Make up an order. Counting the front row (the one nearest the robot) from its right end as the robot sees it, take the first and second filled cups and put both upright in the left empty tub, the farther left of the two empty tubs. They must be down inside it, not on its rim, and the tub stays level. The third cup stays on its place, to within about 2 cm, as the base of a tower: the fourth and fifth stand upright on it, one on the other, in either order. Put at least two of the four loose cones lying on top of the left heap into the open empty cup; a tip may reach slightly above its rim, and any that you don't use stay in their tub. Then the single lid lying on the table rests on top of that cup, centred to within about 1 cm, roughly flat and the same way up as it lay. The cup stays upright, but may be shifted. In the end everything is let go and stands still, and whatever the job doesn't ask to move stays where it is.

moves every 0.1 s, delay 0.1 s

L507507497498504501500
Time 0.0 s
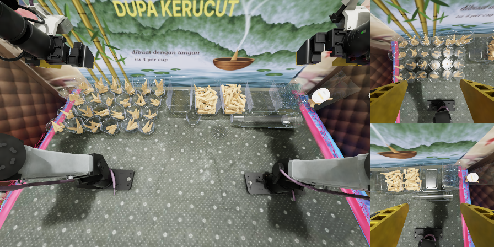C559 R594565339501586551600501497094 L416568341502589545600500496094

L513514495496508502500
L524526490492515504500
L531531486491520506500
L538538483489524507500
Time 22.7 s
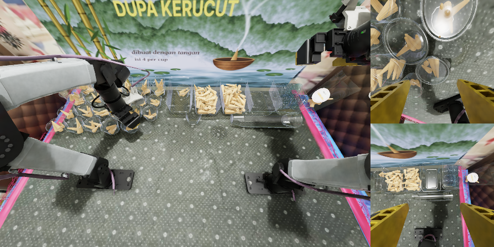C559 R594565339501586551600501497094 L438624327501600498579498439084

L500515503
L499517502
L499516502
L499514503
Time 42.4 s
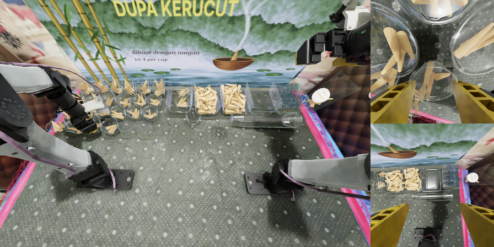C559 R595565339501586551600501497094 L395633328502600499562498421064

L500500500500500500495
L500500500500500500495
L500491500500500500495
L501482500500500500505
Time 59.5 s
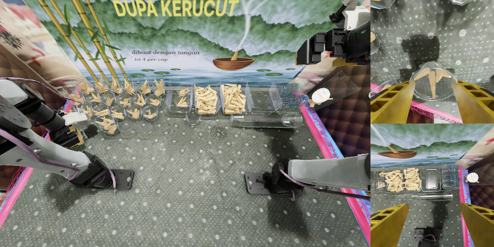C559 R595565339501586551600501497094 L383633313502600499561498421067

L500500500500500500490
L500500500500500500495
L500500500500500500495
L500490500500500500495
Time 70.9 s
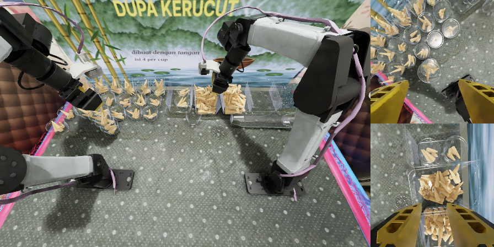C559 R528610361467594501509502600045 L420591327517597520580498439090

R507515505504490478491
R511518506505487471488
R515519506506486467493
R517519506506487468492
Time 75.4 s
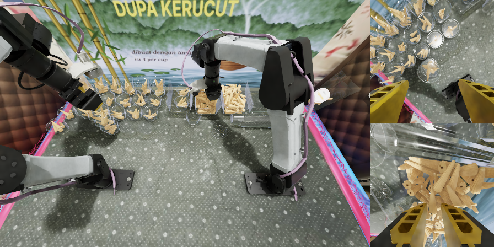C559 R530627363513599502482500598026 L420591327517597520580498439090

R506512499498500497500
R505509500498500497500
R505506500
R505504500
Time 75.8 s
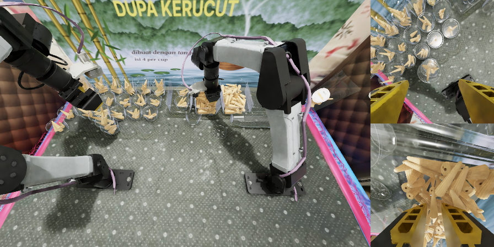C559 R530629363514599500482502598026 L420591327517597520580498439090

R505503500
R505502501
R505502501
R505502501
R505502500
R505502500
R504502500
R504502500
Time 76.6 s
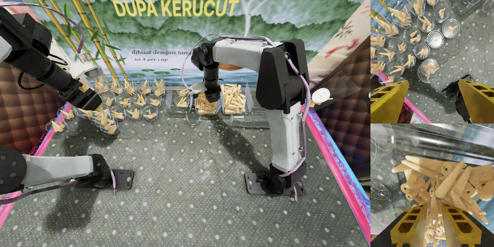C559 R530630363515599500482502598025 L420591327517597520580498439090

R504502500
R504502500
R504502500
R504502500
R503501500
R503501500
R502501500
R502501500
R502501500
R502501500
R502501500
R502501500
R502501499
R502501500
R502501500500501500495
R502501500500501500495
R502501500500501500490
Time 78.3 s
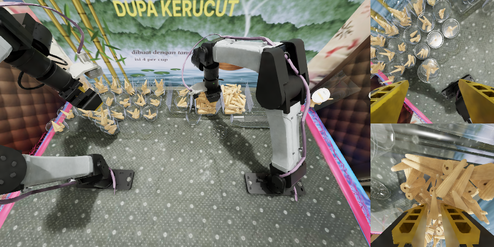C559 R531630363515599500482503598023 L420591327517597520580498439090

R501501501500501500490
R501501502501501500491
R500502502501501500493
R500502502501501500494
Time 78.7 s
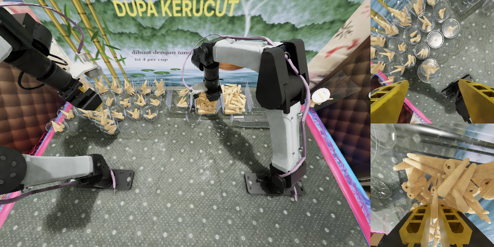C559 R531630363516599499482504598012 L420591327517597520580498439090

R500502502501501500495
R500502502501501500495
R500496502501501500505
R500491502
R500487502
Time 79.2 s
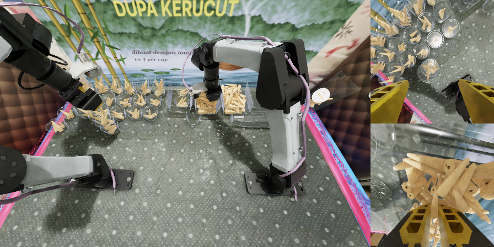C559 R531630363516599499482503598012 L420591327517597520580498439090

R500484502
R499485501
R498488499
R498491498
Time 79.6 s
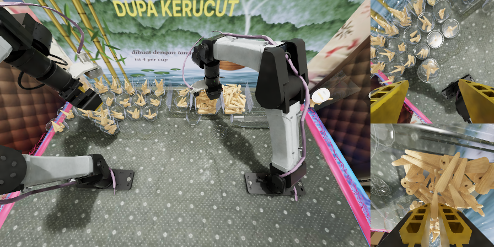C559 R532628364517599500482503598012 L420591327517597520580498439090

R498492498
R497492499
R497493499
R497493499
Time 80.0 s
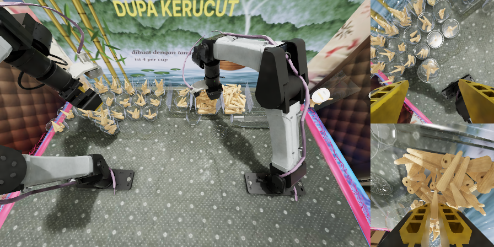C559 R532627363517598499482504598012 L420591327517597520580498439090

R497493500
R497493500
R497493500
R497493500
R497493500
R497493500
R497494500
R498495499
R498495499
R498495499
R498495499
R498495500
R498495500
R498496500
R498496500
R498496499
R498496499
R498496500
R498487500
R498478500
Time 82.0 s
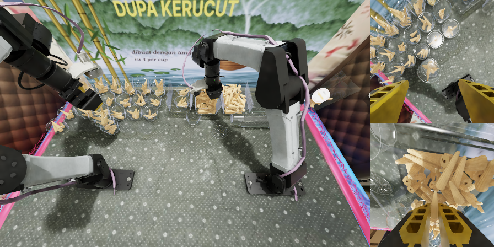C559 R532626363517599499483504598012 L420591327517597520580498439090

R497467498503490499500
R497461495504482496500
R492464486505471492500
R484463481508463490500
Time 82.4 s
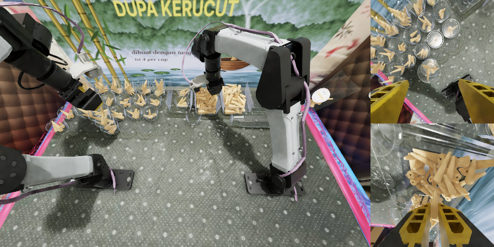C559 R531619364518598503476502597012 L420591327517597520580498439090

R475472473509459489500
R471483468510458488500
R468493469511458488500
R466497473512458488500
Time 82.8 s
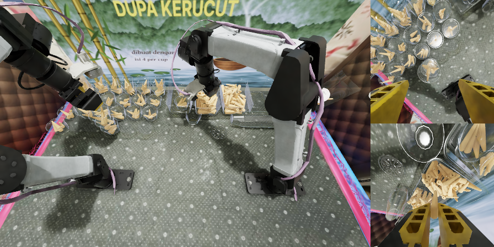C559 R523612353524596517440500580012 L420591327517597520580498439090

R465498477513458489500
R465497480514459490500
R472506486512468493500
R478514492510477496500
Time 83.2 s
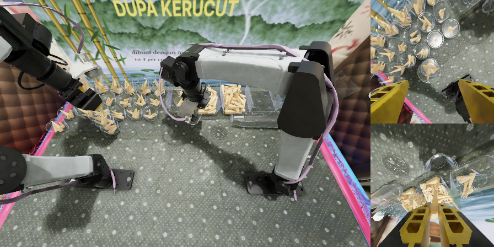C559 R512613342524591535413504549012 L420591327517597520580498439090

R487517500508487498500
R493517505506493500500
R494508506506496501500
R495504505505497501500
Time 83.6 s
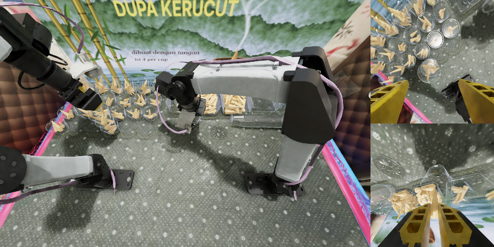C559 R509619339521589541407505537012 L420591327517597520580498439090

R497501504504497501500
R498501503503497500500
R499501501502497499500
R500500501502498499500
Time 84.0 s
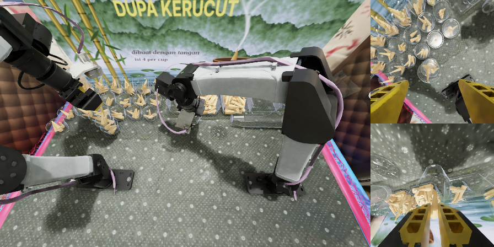C559 R508620340520588543407503537012 L420591327517597520580498439090

R500500501502498499500
R501507504502498499500
R501514506502498499500
R501514506502498499500
R501517506502498499500
R502519507
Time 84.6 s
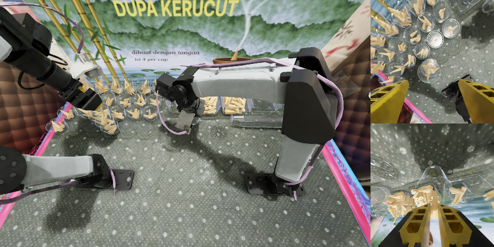C559 R508621340519588543407502536012 L420591327517597520580498439090

R503521507
R503520507
R502517506
R502517505
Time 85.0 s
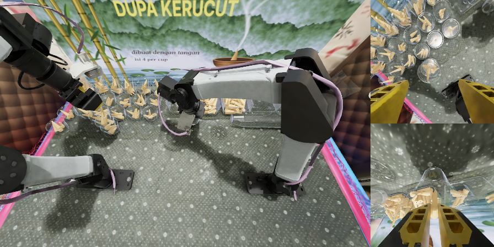C559 R508624341519588544407502536012 L420591327517597520580498439090

R502517505
R503519505501498497500
R503519504500498497500
R503516504
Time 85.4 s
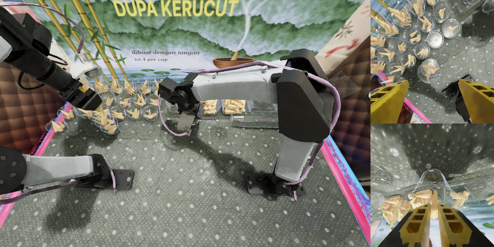C559 R508627342518588544407501535012 L420591327517597520580498439090

R503512503
R503511502
R503510502
R504510502
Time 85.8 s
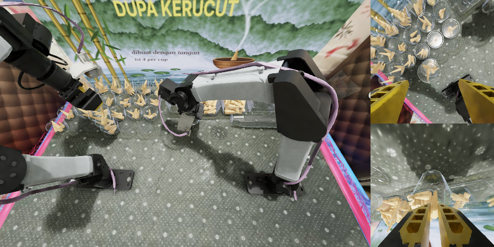C559 R508628342518588544406502535012 L420591327517597520580498439090

R504510502
R504510502
R504510501
R504510501
R504510501
R504510501
R504510501
R503509502
R502506502
R501502502
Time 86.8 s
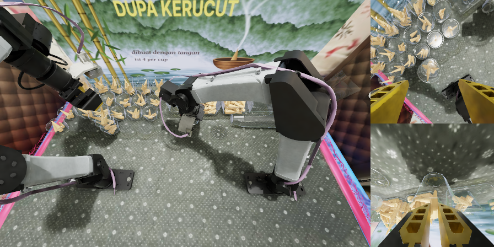C559 R508630342519588544406503534012 L420591327517597520580498439090

hold
hold
R501500501501500500514
R501500501501500500510
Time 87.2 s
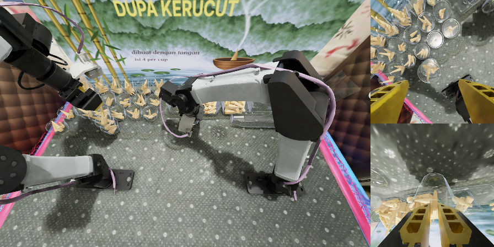C559 R508630342519588544406503534014 L420591327517597520580498439090

R501500501501500500505
hold
hold
hold
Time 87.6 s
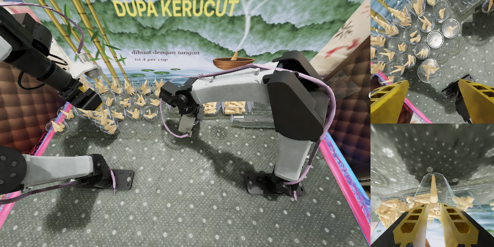C559 R509631343519587545406503534021 L420591327517597520580498439090

hold
R500489497
R499479494
R497466491499503503500
R496453488499506506500
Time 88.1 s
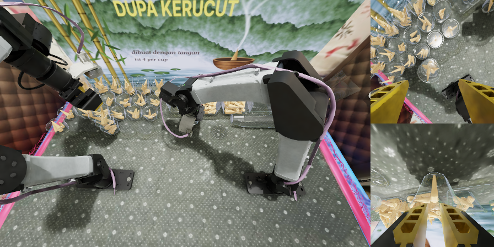C559 R509630342521587544406505534021 L420591327517597520580498439090

R495450491497517515500
R496453490494525523500
R500464494490531528505
R505473499488535530505
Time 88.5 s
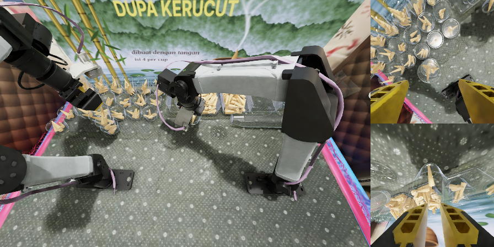C559 R508619342516590540412494547022 L420591327517597520580498439090

R507479508487537531508
R504481513488537532506
R501482517489536534509
R499481520490536535506
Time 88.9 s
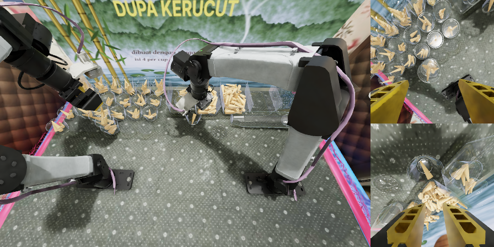C559 R514617347506596526439484577032 L420591327517597520580498439090

R496481522491535536500
R494483524492535537500
R493487524493535537495
R494490523492535537495
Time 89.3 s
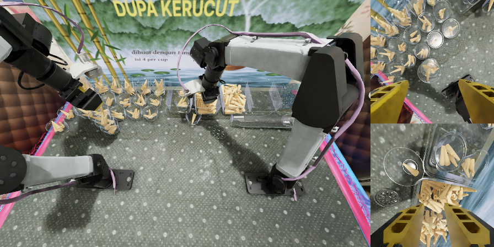C559 R520617356488598517477480595036 L420591327517597520580498439090

R493491521493532535492
R491488522495530533494
R488484518498523528495
R485480516500517524500
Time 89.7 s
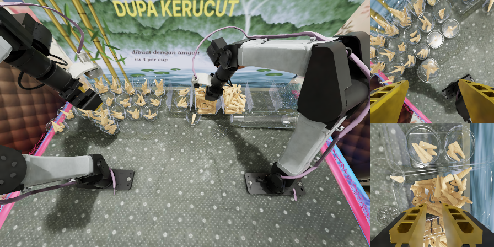C559 R524621361472595516512487598027 L420591327517597520580498439090

R484477511502510519500
R484477508503505514500
R486478504503502511500
R487478503503501509500
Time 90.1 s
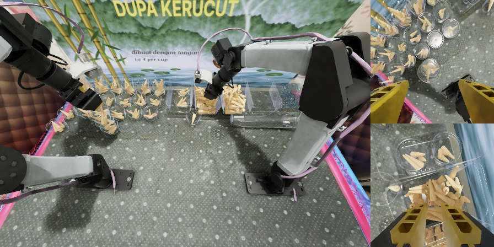C559 R524622364463591518527492596025 L420591327517597520580498439090

R488479503503500509500
R489479503503500508500
R489479503504500508500
R489479503504500508500
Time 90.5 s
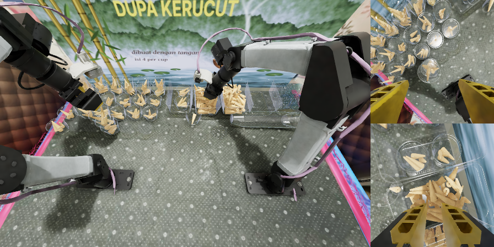C559 R523622364462591518528493596025 L420591327517597520580498439090

R489479503504500508500
R490480503503500508500
R490480502503500508500
R490480502503500507500
R490480503503500507500
R490480503503500507500
R490480503503500507500
R490480503503500507500
R490480503503500507500
R491481503504500507500
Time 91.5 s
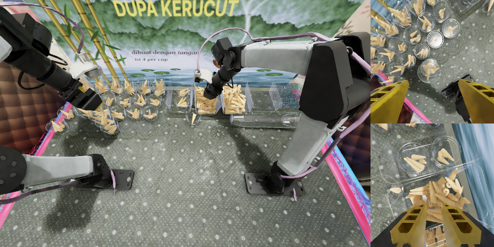C559 R523621364461590518528493596025 L420591327517597520580498439090

R492483503504500505500
R494489504503500504500
R496495503
R497497502
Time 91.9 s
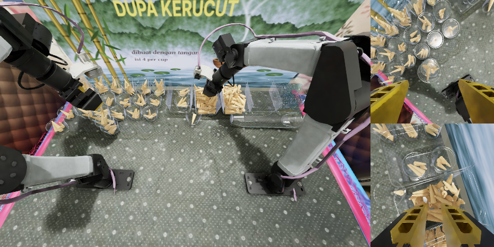C559 R521617364457588520529492595025 L420591327517597520580498439090

R497497502
R497497503
R497498503
R498505502499499500500
R500513502498499499500
R501521501496498498500
R501528501494498497500
R501528501494498497500
R501528501494498497500
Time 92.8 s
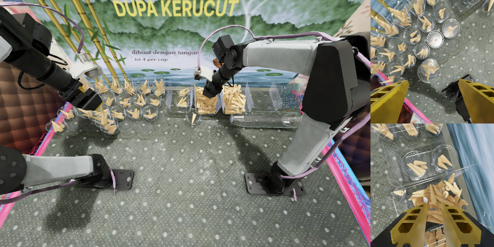C559 R521620364457589518529495596025 L420591327517597520580498439090

R501523501495498497500
R501522501495497498500
R501521501495497498500
R501521500495498498500
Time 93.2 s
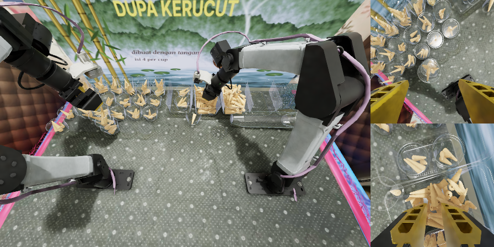C559 R522624364459590514528498596025 L420591327517597520580498439090

R501520499495498497500
R501520499495498497500
R501521499495497497500
R501519498496497498500
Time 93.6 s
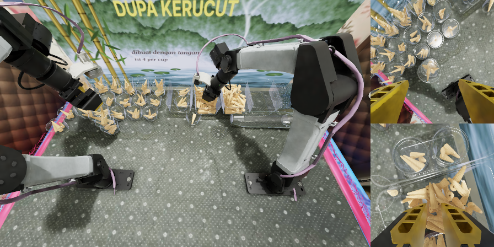C559 R522627364459591512528499596025 L420591327517597520580498439090

R501518498496498498500
R501518498496498498500
R502518498496498498500
R502517498496498498500
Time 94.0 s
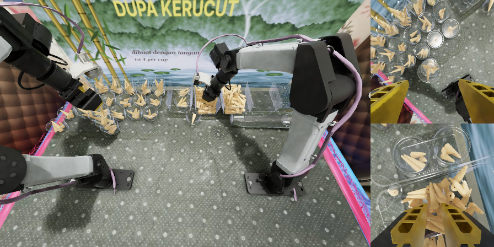C559 R522627364459591511527500596025 L420591327517597520580498439090

R502517499497499497500
R502517499497499497500
R502517499497499497500
R502517499497499497500
R502517499497499497500
R502517499497499497500
R502516499497499497500
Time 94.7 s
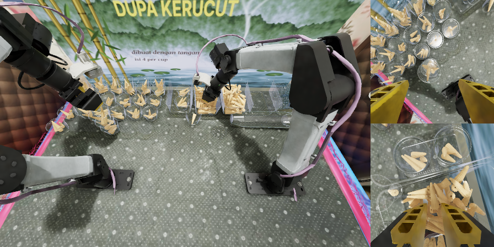C559 R522627364459591511527500596025 L420591327517597520580498439090

R503516498497499497500
R503515498497499497500
R503515498498500497500
R505514498498500497495
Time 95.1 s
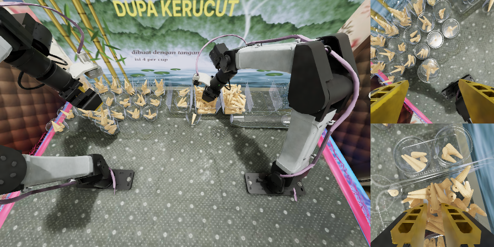C559 R521628364459591510526501597025 L420591327517597520580498439090

R507514498498500497495
R506513498498500497500
R506512498498500498500
R506512498498500498500
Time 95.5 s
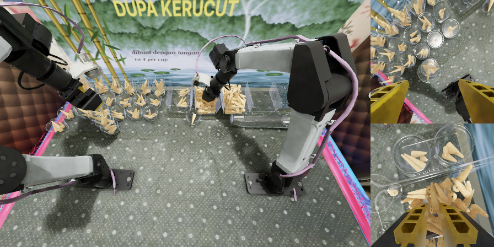C559 R521628364459591510525501597020 L420591327517597520580498439090

R506512498498500498500
R506512498498500497500
R506512498498500497500
R506512498498500497500
R506512498498501497500
R506512498498501497500
R506512498498501497500
R506512498498501497500
R506512498498501497500
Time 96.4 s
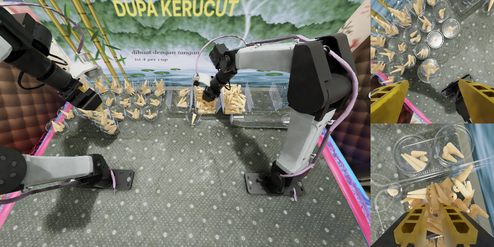C559 R521628364459591510525501597020 L420591327517597520580498439090

R506511498498501497500
R505510499
R505507500
R504506500
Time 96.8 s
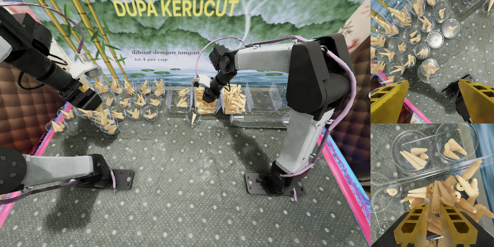C559 R522630364459591508525502597020 L420591327517597520580498439090

R504506500
R504506500
R504506500
R504506500
R504506500499500499495
R504505500499500499495
R503505499499500498491
R504506498499500498492
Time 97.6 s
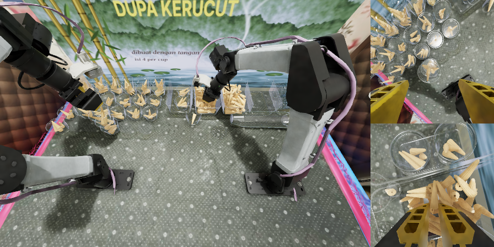C559 R522630365459591509525502597014 L420591327517597520580498439090

R504506496498500498494
R503506496498500498494
R503506496498500498495
R503506496498500498505
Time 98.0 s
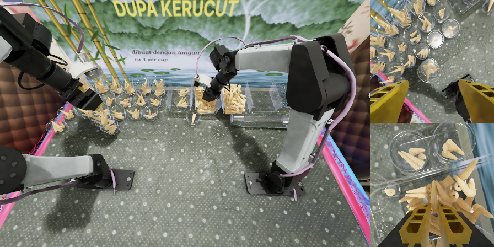C559 R522630365459591509525501597012 L420591327517597520580498439090

R503499496
R503492496
R503488496
R503484497
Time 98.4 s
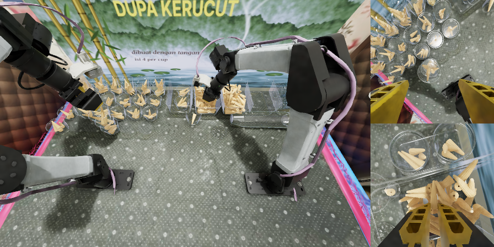C559 R522630365459591509525501597012 L420591327517597520580498439090

R502484498
R501485498
R500486499
R499486499
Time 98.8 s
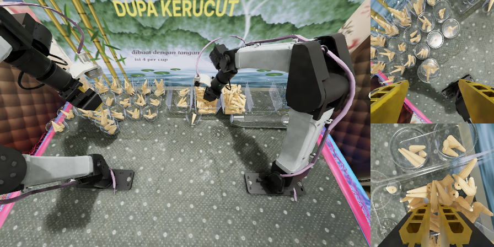C559 R523629364462592508526503597012 L420591327517597520580498439090

R499486500
R499486500
R499486500
R499486500
R499486500
R499486500
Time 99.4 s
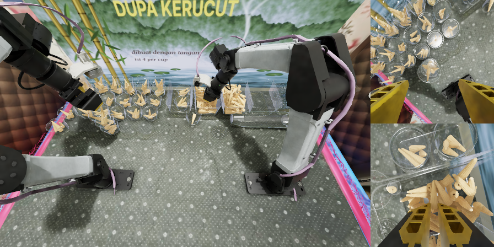C559 R523629364462592507526503597012 L420591327517597520580498439090

R499487500
R498489501
R498490501
R497491501
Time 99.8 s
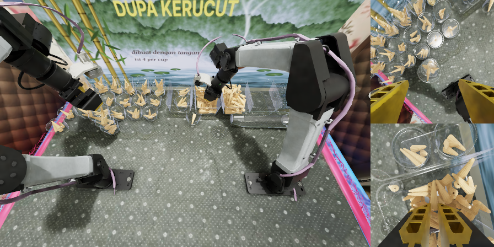C559 R524628363462592506526504596012 L420591327517597520580498439090

R497491501503499502500
R497491501503500502500
R497491501503500502500
R497491501503499502500
R497491501503500502500
R497491501503500502500
R497491501503500502500
R497491501503500502500
R497491501502500502500
R497491501502500502500
R497492501
R497492501
R497483501
R497475501
R497463500503498494500
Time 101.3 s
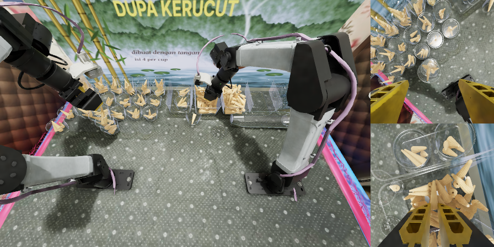C559 R524627364462592507526503596012 L420591327517597520580498439090

R497454498504496486500
R495457485504495475500
R492467468503493467500
R491489448500493460500
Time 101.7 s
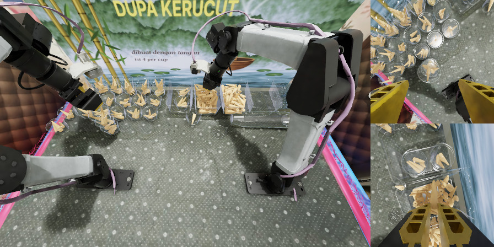C559 R520611365472595514522492597012 L420591327517597520580498439090

R493502439500495456500
R496511439501497454500
R497515444503498453500
R503524459503500461500
